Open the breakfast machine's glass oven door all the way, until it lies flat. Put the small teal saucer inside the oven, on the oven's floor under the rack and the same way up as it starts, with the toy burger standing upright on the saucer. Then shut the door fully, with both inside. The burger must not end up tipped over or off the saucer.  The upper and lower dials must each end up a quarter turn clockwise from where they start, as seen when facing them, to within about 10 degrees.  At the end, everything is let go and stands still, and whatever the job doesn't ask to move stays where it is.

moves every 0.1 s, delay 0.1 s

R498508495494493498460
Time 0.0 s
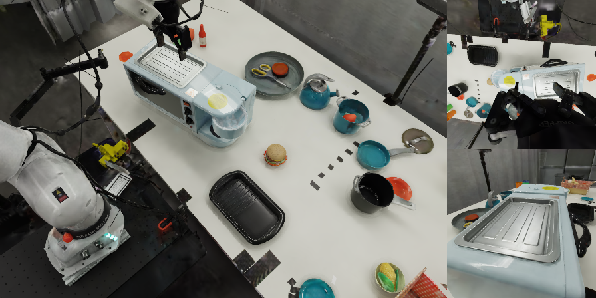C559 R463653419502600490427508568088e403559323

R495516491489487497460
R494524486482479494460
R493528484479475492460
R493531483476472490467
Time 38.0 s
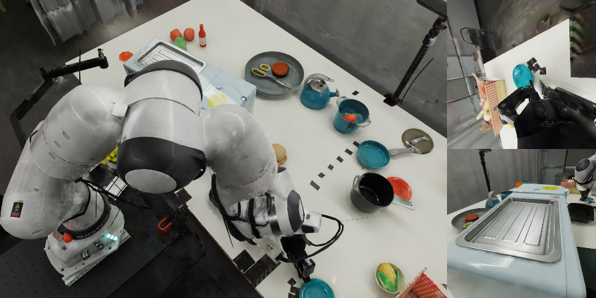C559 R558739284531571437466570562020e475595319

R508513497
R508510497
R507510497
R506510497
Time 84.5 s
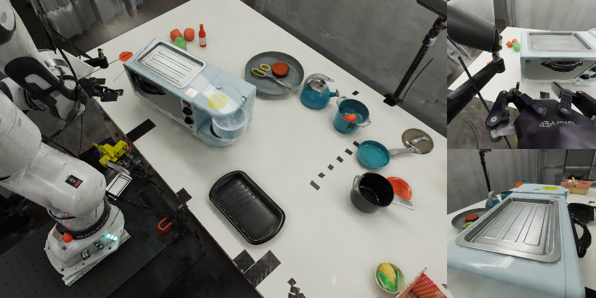C559 R405699433546560565582499443085e401561335

hold
R500501502
R500503502
R500503501
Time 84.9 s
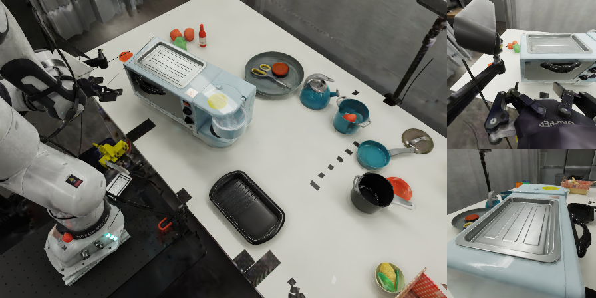C559 R405697433546559566582500443088e400561333

R500503501
R500503501
R500503501
R500503501
R500503501
R500503502
R500502502
R500501502
R501500503
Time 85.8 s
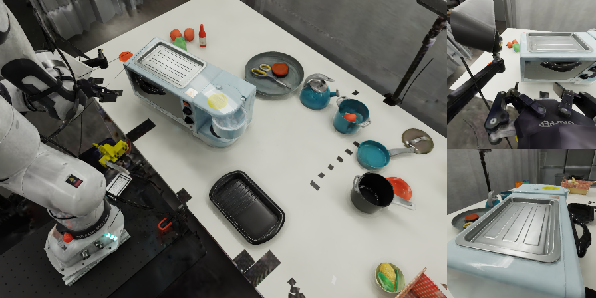C559 R405698433546560566582500443088e400561333

R501499503
R501499502
hold
hold
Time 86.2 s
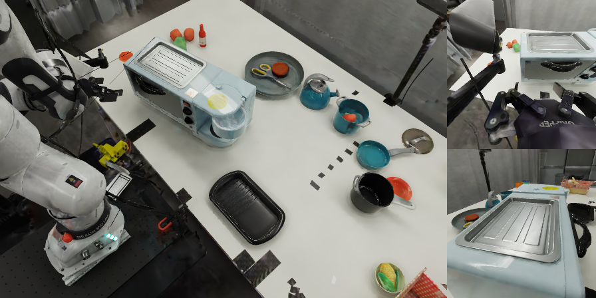C559 R405698433546560565582500442088e400561334

hold
hold
hold
hold
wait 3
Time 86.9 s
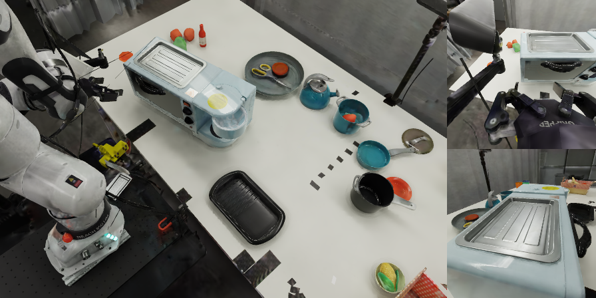C559 R405698433546560565582499442088e400561334

hold
hold
hold
hold
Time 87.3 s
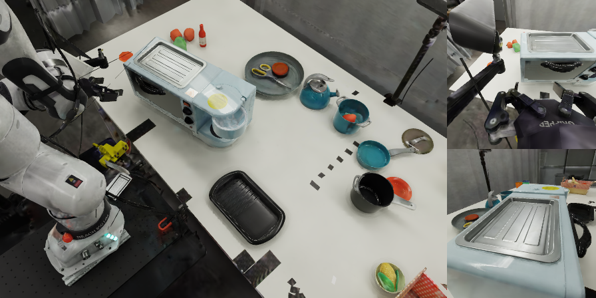C559 R405698433546560565582499442088e400561334

done
